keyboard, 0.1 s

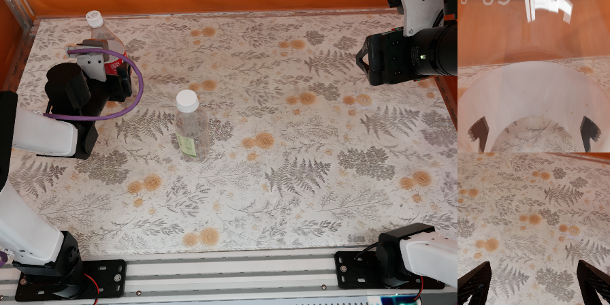R 232 391 393, -18 72 67, 96 0 26, 69. L -263 575 556, 14 20 97, 99 -2 -14, 69. Camera 708, -1 87 49, 100 1 0

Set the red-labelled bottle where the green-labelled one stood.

L> f1 x11
